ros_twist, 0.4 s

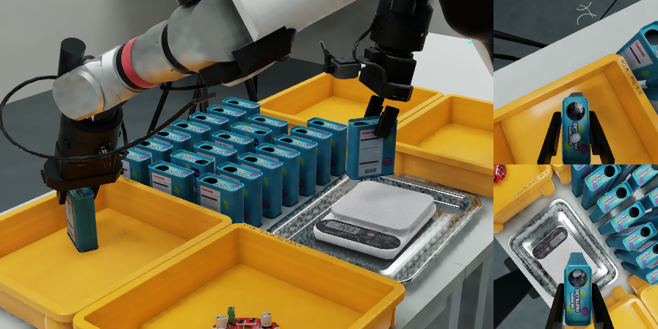R 206 -30 174, 21 31 -93, 83 -56 0, 34. L 540 339 90, 59 -27 -76, -42 -91 -1, 34. Camera -419 1098 668, 57 -71 -41, -78 -62 0

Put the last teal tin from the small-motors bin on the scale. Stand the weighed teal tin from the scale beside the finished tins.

right_twist: {linear: {x: 0.000, y: 0.000, z: 0.000}, angular: {x: 0.00, y: 0.00, z: 0.00}}
right_gripper: {position: 0.025}
left_twist: {linear: {x: -0.004, y: 0.002, z: 0.018}, angular: {x: -0.01, y: 0.00, z: 0.00}}
left_gripper: {position: 0.025}
